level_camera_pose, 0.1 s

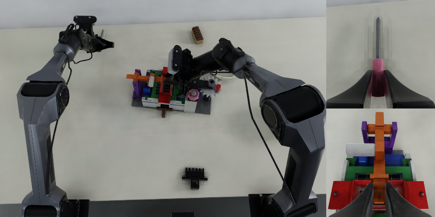R 0 715 415, -70 70 10, 13 -1 99, 14. L -274 798 620, 6 84 54, 99 -1 -10, 13. Camera 830, -2 92 40, 100 2 0
R500679354430570510513499599014 L432699405506584554599499490013

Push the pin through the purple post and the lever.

R500679354430570509513499599000 L431697406506583556599500489000
